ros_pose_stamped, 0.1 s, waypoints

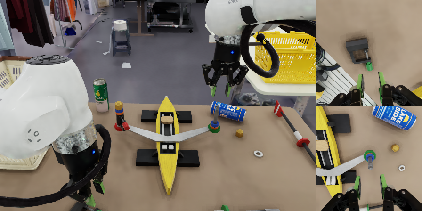R 572 -199 194, 1 0 -100, 1 -100 0, 41. L 264 144 80, -5 -10 -99, 92 -40 0, 31. Camera -93 -8 585, 83 1 -56, 2 -100 2
right_pose: {position: {x: 0.5720, y: -0.1991, z: 0.1941}, orientation: {x: -1.000, y: -0.005, z: -0.007, w: 0.001}}
right_gripper: {position: 0.0407}
left_pose: {position: {x: 0.2644, y: 0.1442, z: 0.0796}, orientation: {x: 0.835, y: 0.547, z: -0.047, w: 0.030}}
left_gripper: {position: 0.0312}

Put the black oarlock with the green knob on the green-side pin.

right_pose: {position: {x: 0.5719, y: -0.1992, z: 0.1941}, orientation: {x: -1.000, y: -0.002, z: -0.006, w: 0.002}}
right_gripper: {position: 0.0415}
left_pose: {position: {x: 0.2635, y: 0.1443, z: 0.0790}, orientation: {x: 0.835, y: 0.548, z: -0.046, w: 0.030}}
left_gripper: {position: 0.0314}
